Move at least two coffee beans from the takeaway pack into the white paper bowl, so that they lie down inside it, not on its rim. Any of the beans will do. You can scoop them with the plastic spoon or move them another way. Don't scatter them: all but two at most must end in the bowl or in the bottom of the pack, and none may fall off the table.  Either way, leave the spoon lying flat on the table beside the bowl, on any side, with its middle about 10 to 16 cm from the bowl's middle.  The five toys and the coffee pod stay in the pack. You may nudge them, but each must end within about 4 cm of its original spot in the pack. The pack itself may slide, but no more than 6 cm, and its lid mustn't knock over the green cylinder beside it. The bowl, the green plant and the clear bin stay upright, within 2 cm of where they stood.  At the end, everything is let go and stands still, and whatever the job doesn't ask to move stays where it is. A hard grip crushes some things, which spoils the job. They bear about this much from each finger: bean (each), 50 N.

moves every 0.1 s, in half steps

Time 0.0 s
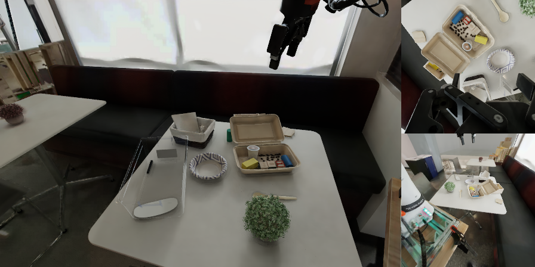C534 R548541385495597522430512430087e634459285

R505526491496488499460
R508552483494478499460
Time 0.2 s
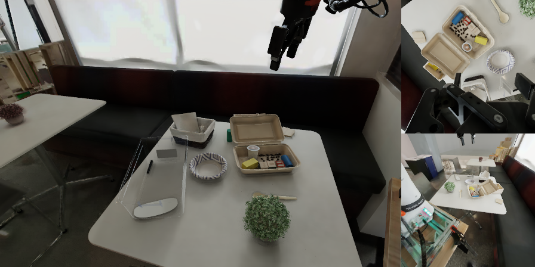C534 R548542384496598521432513428078e634459285

R511576474492472499460
R510590470492470501460
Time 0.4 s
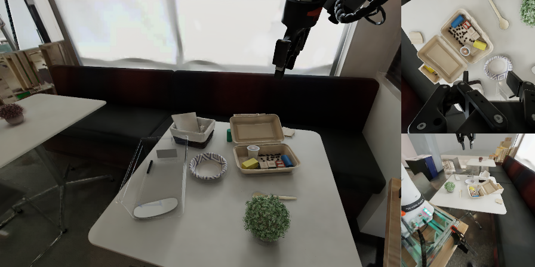C534 R550548383496598519436512424057e634459286

R508594469492470501469
R508594467492470501480
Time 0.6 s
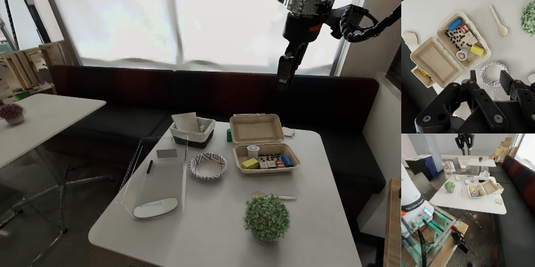C534 R551555380496598517442511419037e634459286

R506592467492472501490
R506592467492472503500
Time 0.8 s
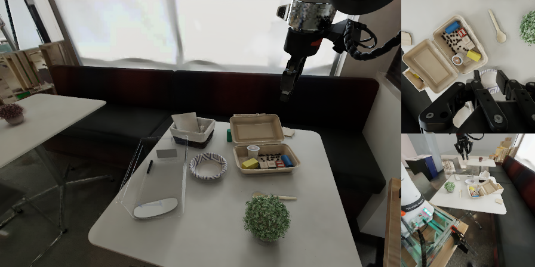C534 R552562378496599515447510416031e634459287

R501566476494478503500
R503566475494478503500
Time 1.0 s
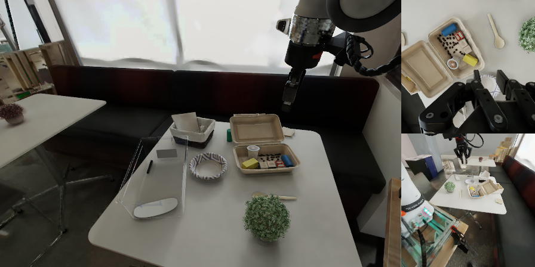C534 R553568376496599513452509413032e633459288

R503570475494478503500
R502580471492476503500
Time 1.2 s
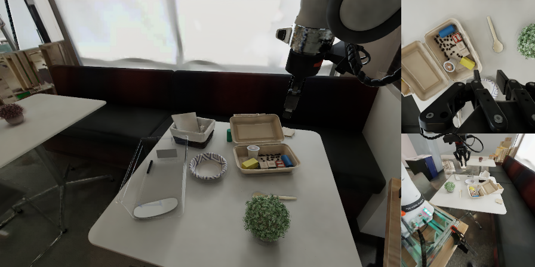C534 R554573374496599511456508410032e633459290

R501564478494480503500
R501568478494480501500
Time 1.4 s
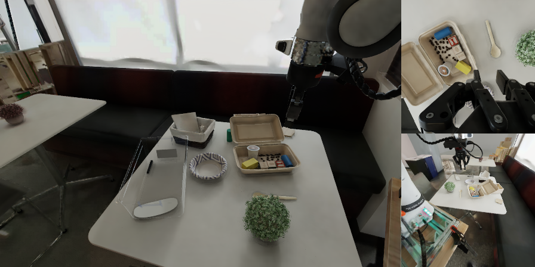C534 R555579372496599509461507408032e631458291

R501572476494478501500
R502584473494476501500
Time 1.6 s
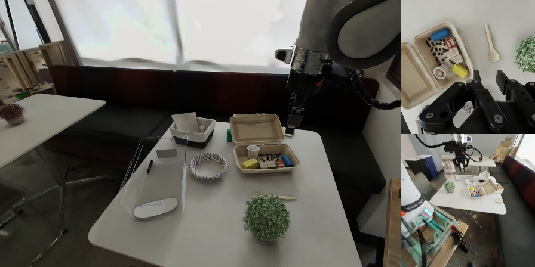C534 R556582371496600508464507407032e630458292

R499566480496480503500
R501570480496480501500
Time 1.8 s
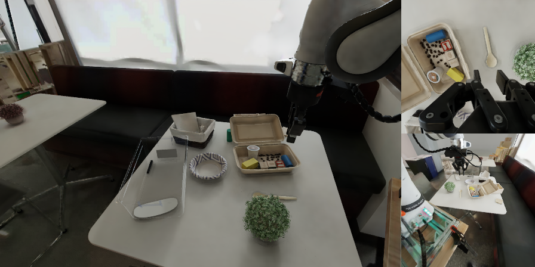C534 R557590368497600507470505405032e628458295

R501574480494478501500
R503584475494476501500
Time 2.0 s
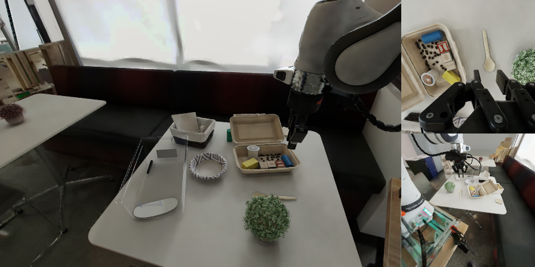C534 R558595367497600505475504403032e625458298

R500568482496482501500
R500572484496482501500
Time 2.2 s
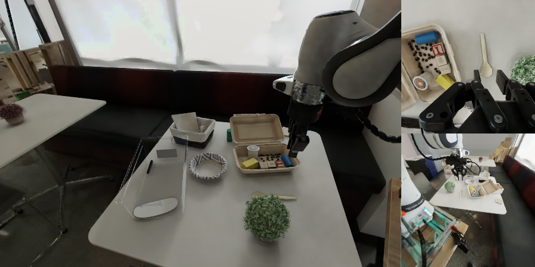C534 R558600365498600504479503402032e622458300

R500578484496480499500
R502588484496476499500
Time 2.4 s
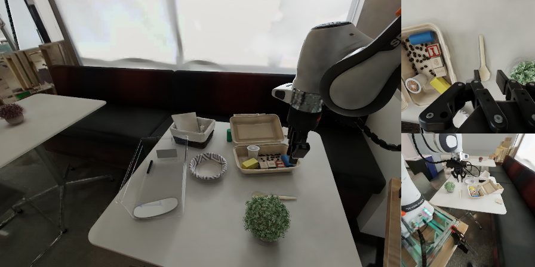C534 R559605363499600502484502401032e618459303

R500572488496482499500
R501576490498484498500
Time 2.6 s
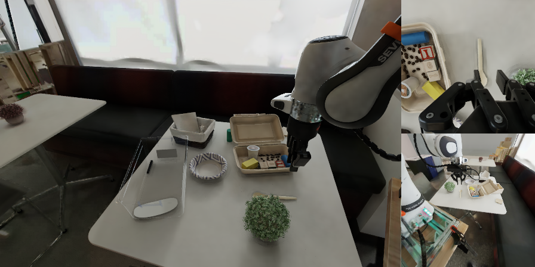C534 R559610362499600501487501401032e614459306

R499580492498484500500
R499588492498484500500
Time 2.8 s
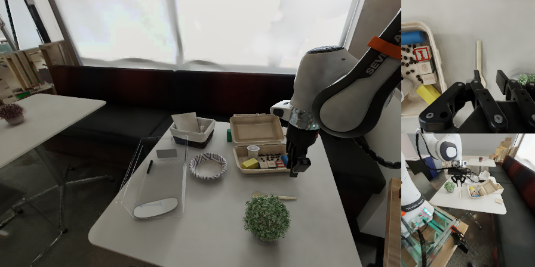C534 R560615361500600500491500400032e610460309

R499596492500488500500
R495592495500492500500
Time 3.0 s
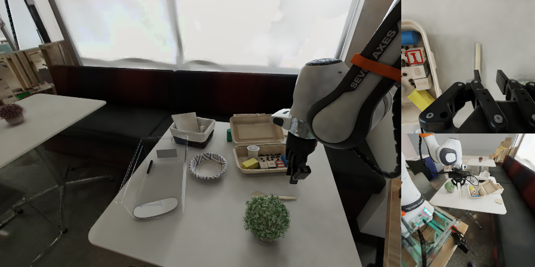C534 R560623359500600499494499400032e602463313

R494584499502494500500
R493558507
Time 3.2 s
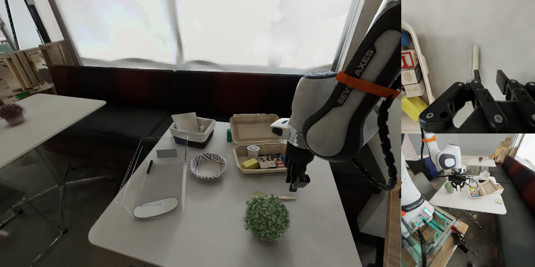C534 R561629358501600499495499400032e597466317

R492548515
R491538519
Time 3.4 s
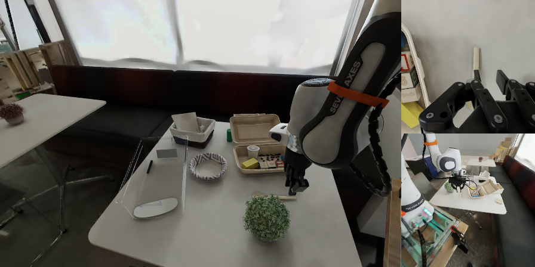C534 R561632358501600499495499400032e593468319

R488534518
R490530517
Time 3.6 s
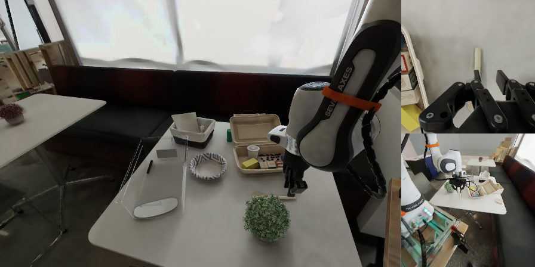C534 R560634358501600499495500400032e592469321

R490528515
R490524515
